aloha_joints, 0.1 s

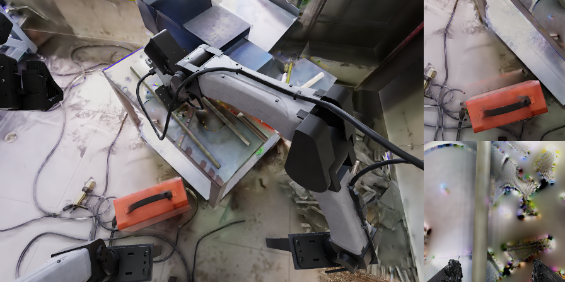R joints 45 136 122 -46 5 5, 425 122 97, 42 29 -86, 61 -79 3, 40. L joints 12 76 99 -84 5 10, 274 323 314, 48 1 -88, 0 -100 -1, 94. Camera 48 44 591, 42 -5 -91, -6 -100 3
[0.203, 1.332, 1.720, -1.464, 0.094, 0.175, 1.00, 0.784, 2.377, 2.129, -0.796, 0.088, 0.086, 0.43]

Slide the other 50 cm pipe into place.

[0.203, 1.332, 1.720, -1.464, 0.094, 0.175, 1.00, 0.795, 2.391, 2.175, -0.862, 0.051, 0.141, 0.44]
